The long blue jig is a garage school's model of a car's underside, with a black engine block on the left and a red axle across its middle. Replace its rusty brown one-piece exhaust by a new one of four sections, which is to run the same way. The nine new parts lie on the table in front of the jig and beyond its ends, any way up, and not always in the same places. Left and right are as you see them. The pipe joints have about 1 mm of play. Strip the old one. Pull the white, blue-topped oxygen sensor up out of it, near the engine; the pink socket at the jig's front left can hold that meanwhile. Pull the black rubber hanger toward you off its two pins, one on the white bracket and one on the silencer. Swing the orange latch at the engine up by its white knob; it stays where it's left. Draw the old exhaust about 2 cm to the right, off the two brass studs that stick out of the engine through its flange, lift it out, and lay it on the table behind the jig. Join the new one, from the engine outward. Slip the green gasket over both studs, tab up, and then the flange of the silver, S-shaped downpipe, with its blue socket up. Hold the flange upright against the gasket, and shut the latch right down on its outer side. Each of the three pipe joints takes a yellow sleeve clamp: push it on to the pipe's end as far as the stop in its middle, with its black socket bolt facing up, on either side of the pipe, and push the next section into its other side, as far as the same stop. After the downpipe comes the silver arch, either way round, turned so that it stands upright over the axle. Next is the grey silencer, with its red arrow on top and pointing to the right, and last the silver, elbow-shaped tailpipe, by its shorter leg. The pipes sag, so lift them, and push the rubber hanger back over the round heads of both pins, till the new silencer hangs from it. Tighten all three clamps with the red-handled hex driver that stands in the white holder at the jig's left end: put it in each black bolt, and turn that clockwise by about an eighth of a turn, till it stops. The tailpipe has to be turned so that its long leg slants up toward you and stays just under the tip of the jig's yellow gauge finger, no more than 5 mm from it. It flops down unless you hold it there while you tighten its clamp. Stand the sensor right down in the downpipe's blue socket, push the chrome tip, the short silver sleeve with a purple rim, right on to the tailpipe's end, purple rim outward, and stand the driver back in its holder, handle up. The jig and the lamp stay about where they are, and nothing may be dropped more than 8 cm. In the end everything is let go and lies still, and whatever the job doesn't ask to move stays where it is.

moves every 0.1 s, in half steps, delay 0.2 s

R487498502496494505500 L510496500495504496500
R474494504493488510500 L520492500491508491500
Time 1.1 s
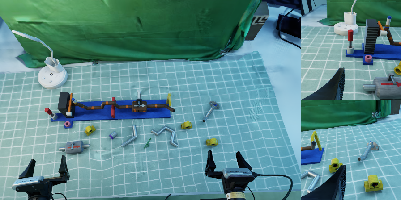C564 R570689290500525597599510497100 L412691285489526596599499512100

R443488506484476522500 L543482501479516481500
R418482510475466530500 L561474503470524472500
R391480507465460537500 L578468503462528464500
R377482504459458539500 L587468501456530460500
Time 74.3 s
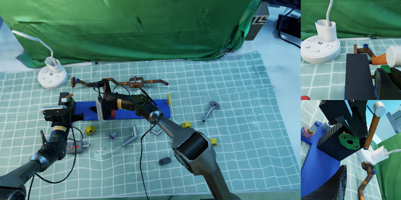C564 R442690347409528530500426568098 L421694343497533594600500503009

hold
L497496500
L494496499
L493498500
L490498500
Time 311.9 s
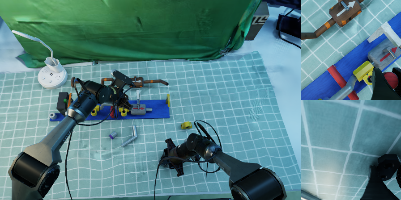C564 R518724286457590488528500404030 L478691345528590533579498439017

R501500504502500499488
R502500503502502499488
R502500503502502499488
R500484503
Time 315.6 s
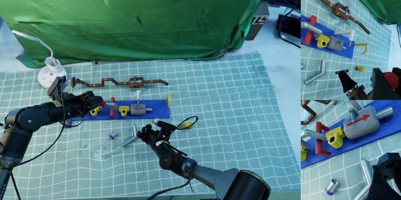C564 R498710321467563571585552494024 L462653324558564551564426521017

R482486557553504440490 L497504495
R486486552548508443490 L497504495
R488488545543510447490 L497504495
R494490536534510458490 L497504495
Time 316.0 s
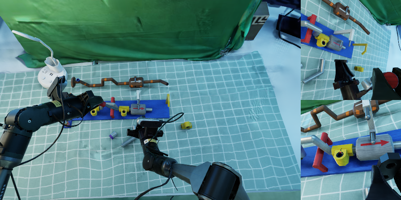C564 R493708330482548586597525506023 L462653323558564550564426522017

R498492528527510466490 L498504497
R503496525519510474490 L499504498
R506502525513508481490
R507506520509506486490
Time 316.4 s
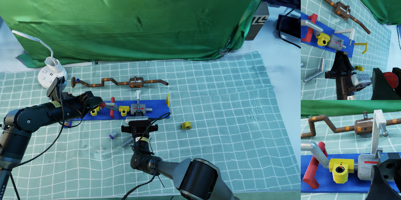C564 R491707336493537593600507505023 L461654323558565550564426522017

R506506515506504491490
R509504513504504492490
R510502510504504492490
R509502506504502492490
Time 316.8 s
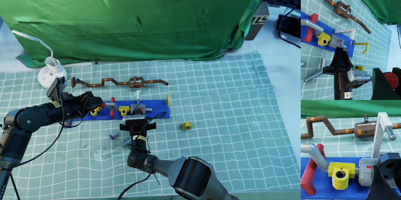C564 R490707338495535593600504504023 L461654323558565550564426522017

R507504503504502492490
R508504501504502492490
R508504501504502492490
R507502503504502495490
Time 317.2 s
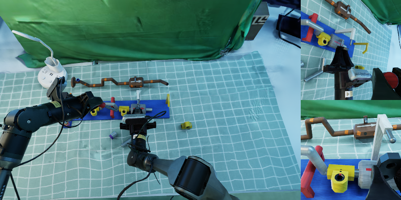C564 R490708339495535594600503504023 L461654323558565550564426522017

R506500501
hold
hold
hold
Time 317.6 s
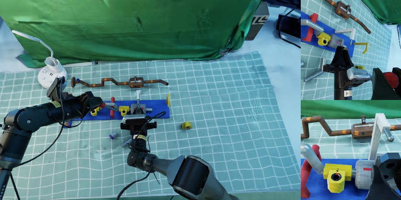C564 R491708339497534594600501503023 L461654323558565550564426522017

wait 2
R499502498
R500502500502500499490
R499502498
R499500498503500498490
hold
R498500501
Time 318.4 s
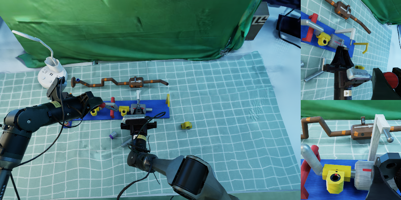C564 R492708339497532595600500503023 L461654323558565550564426522017

hold
R499500506
R499500506
R497498507
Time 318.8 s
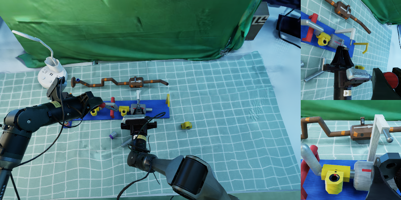C564 R492708339497532595600499503023 L461654323558565550564426522017

R499498506
R497498507
R497496507
R499496506
R500496510
R499496513
R499496516
R499498516
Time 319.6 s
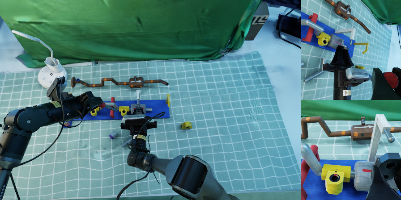C564 R491708340497531595600499503023 L461654323558565550564426522017

R498500511
R499500508
R499500506
R499500506
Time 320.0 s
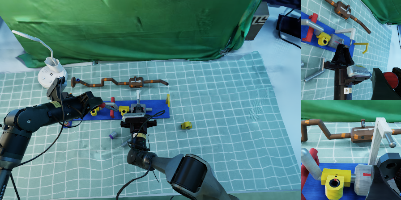C564 R491708341497531595600499503023 L461654323558565550564426522017

R499500506
R498502504
R500502503
hold
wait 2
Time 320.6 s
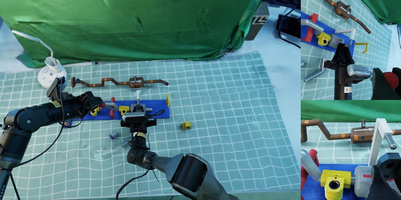C564 R491708342497532595600499503023 L461654323558565550564426522017

hold
R499498498
R499496498503500500490
R499498498
R500500500506502501490
R500500500508502501490
R500498500508502501490
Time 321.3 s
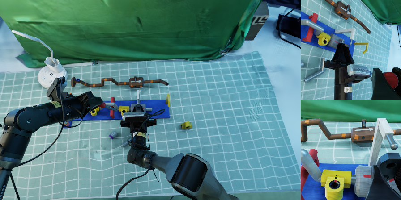C564 R491708342497531595600499504023 L461654323558565550564426522017

R499498498508500501490
R498498497508500501490
R499498496510502503490
R501498494510502503490
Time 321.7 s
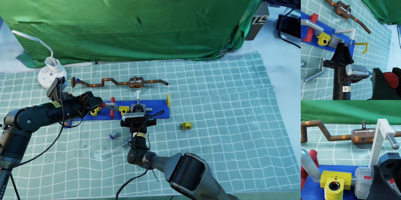C564 R491708343497528596600498504023 L461654323558565550564426522017

R502498496510502503490
R502498496510500500490
R502498496510500500490
R501498494510500500490
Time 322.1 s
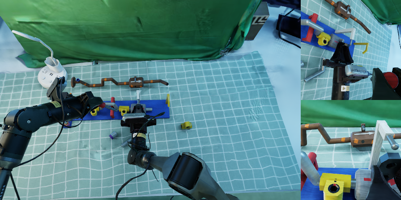C564 R491708343497524597600499503023 L461654323558565550564426522017

R504498495510502500490
R504498495510502500490
R503498493508502501490
R503498493508500501490
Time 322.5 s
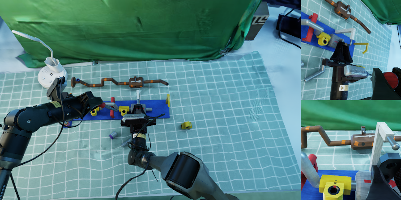C564 R491708344497520598600499503023 L461654323558565550564426522017

R501494492508500501490
R501492492508500501490
R501486492506500501490
R503480490
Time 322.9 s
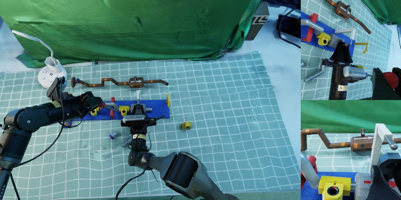C564 R491708343497517598600499503023 L461654323558565550564426522017

R502476489
R502470489
R503468490
R501468492
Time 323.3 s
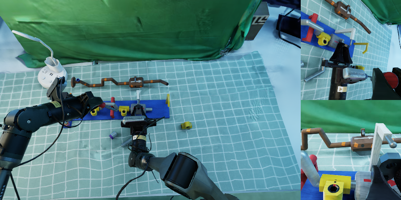C564 R491707343497517598600499504023 L461654323558565550564426522017

R503474493
R503478493
R504480495
R504480495
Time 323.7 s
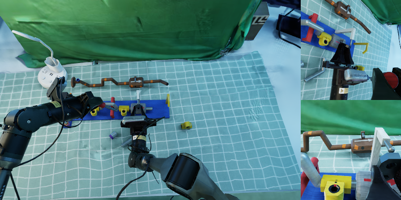C564 R491706342497517599600499504023 L461654323558565550564426522017

R504480495
R502484496
R503490498
R503494500
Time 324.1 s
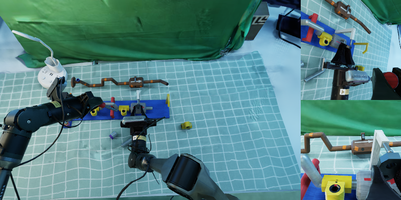C564 R491704342496517599600500504023 L461654323558565550564426522017

R503494500
R503494500
R503494500
R503496500
R503496500
R503496500
R504496502
R503496500
R503496500
R503496500
R501494502
R503492505
R505492506
R503492508
R500490507500500500490
R500490507497500500490
R500492510
R500496510
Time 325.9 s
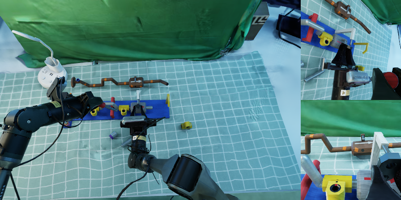C564 R491703341496516599600499504023 L461654323558565550564426522017

R498500511492500503490
R499502513490500503490
R498504514488500504490
R498504514486500505490
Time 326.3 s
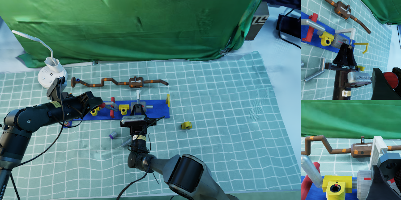C564 R491702342497516599600498504023 L461654323558565550564426522017

R498504514485500503490
R498504514484500504490
R497504517484500504490
R497504517485498506490
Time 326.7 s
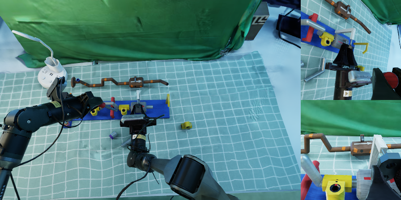C564 R491702341498521598600497503023 L461654323558565550564426522017

R497504517485498506490
R497502517485498506490
R497502517485498506490
R497502517485498506490
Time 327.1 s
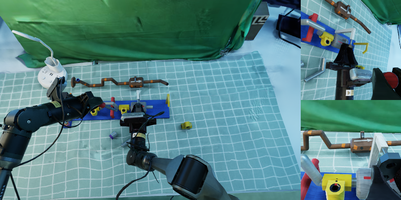C564 R491702342498526597600497503023 L461654323558565550564426522017

R496502515485498506490
R496502515484498504490
R496502515484498504490
R495502513484498504490
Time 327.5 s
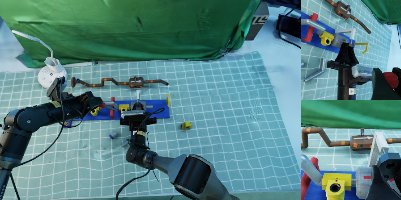C564 R491703343498531595600497503023 L461654323558565550564426522017

R495504513484498504490
R495504513482498506490
R495504513483498507490
R495504513483496507490
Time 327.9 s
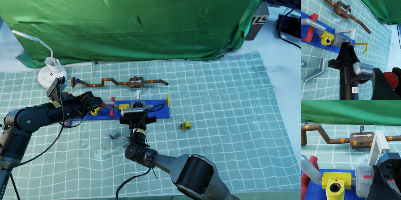C564 R491703343499536593600497502023 L461654323558565550564426522017

R495504513483496507490
R494504512483496507490
R494504512485496506490
R494504512485496506490
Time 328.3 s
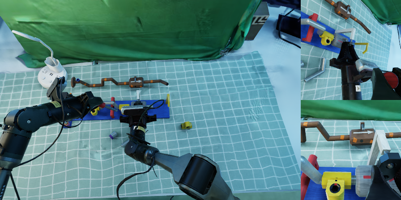C564 R491703343499542591600497503023 L461654323558565550564426522017

R493504515485496506490
R493506515483496507490
R492506513483496507490
R491504511486496508490
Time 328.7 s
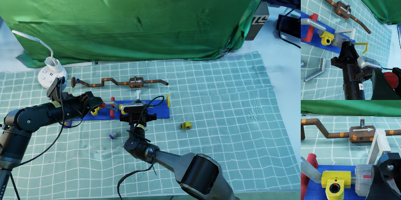C564 R492703344500547588600497502023 L461654323558565550564426522017

R491504511489496505490
R491504511492496506490
R491504511493496507490
R491504511496496508490
